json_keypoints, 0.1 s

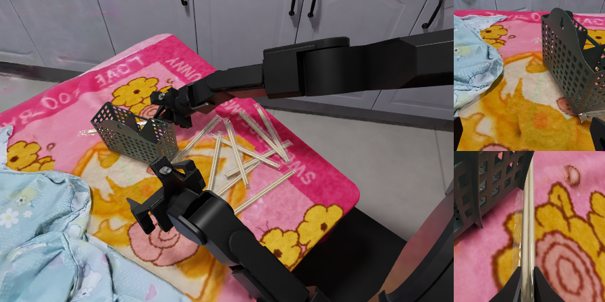R 660 54 14, 62 52 -58, 76 -58 29, 9. L 442 236 149, 93 1 -36, 0 -100 -3, 99. Camera 114 388 739, 38 -43 -82, -75 -66 0
{"right": {"points": [585.4, -8.8, 84.0, 648.6, 62.5, 9.7, 671.0, 45.6, 18.2]}, "left": {"points": [330.3, 235.3, 192.4, 442.1, 176.7, 147.4, 442.3, 296.1, 151.0]}}

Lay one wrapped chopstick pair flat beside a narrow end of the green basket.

{"right": {"points": [583.9, -4.7, 85.4, 648.6, 65.8, 11.8, 668.4, 50.8, 19.4]}, "left": {"points": [330.1, 232.7, 192.5, 441.9, 174.2, 147.5, 442.1, 293.5, 151.2]}}
